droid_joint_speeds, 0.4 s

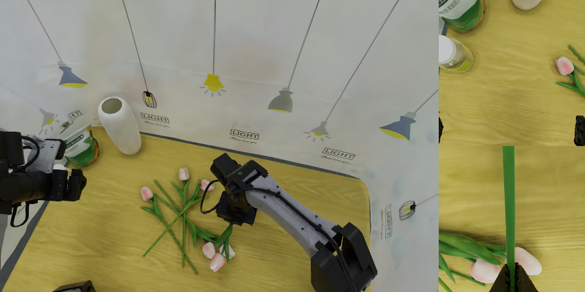R joints 42 110 88 -70 -9 56, 241 -55 93, -14 9 -99, -26 -97 -5, 5. L joints 15 69 82 -76 7 12, 257 358 270, 46 0 -89, 1 -100 1, 94. Camera 25 -14 895, 50 1 -87, 7 -100 2

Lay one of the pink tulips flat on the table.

[-0.31, -0.25, -0.37, -0.01, 0.03, -0.82, 0.99, 0.00, 0.00, 0.00, 0.00, 0.00, 0.00, 0.00]
